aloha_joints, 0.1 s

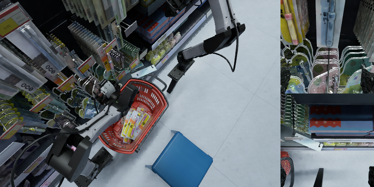R joints -23 62 91 -92 -11 -21, 190 -443 729, 48 0 -88, 0 -100 0, 94. L joints -80 102 58 -13 -77 -57, 227 79 581, 98 4 -20, 5 -100 2, 83. Camera -117 162 1239, 24 -27 -93, -75 -66 0
[-1.392, 1.773, 1.016, -0.224, -1.340, -0.991, 0.88, -0.407, 1.082, 1.582, -1.597, -0.191, -0.368, 1.00]

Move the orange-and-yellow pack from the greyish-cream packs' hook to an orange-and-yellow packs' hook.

[-1.412, 1.918, 1.207, -0.395, -1.363, -1.034, 0.90, -0.407, 1.082, 1.582, -1.597, -0.191, -0.368, 1.00]
